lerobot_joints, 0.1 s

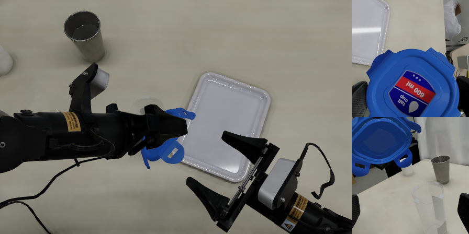R joints 54 50 -10 -1 -29 11, 166 -64 262, 56 82 -11, 79 -57 -23, 99. L joints -38 65 -57 -38 44 -25, 194 24 316, 23 -75 -62, -3 -65 76, 87. Camera 46 -7 782, 35 1 -94, 3 -100 0
{"right_j1.pos": 53.9, "right_j2.pos": 50.2, "right_j3.pos": -10.1, "right_j4.pos": -0.6, "right_j5.pos": -29.3, "right_j6.pos": 11.4, "right_grip.pos": 100, "left_j1.pos": -38.3, "left_j2.pos": 65.1, "left_j3.pos": -56.8, "left_j4.pos": -38.1, "left_j5.pos": 44.2, "left_j6.pos": -25.0, "left_grip.pos": 88}

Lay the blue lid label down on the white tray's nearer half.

{"right_j1.pos": 46.9, "right_j2.pos": 46.6, "right_j3.pos": -8.7, "right_j4.pos": -21.5, "right_j5.pos": -39.3, "right_j6.pos": 32.9, "right_grip.pos": 100, "left_j1.pos": -39.4, "left_j2.pos": 60.1, "left_j3.pos": -54.3, "left_j4.pos": -46.4, "left_j5.pos": 42.5, "left_j6.pos": -31.1, "left_grip.pos": 77}
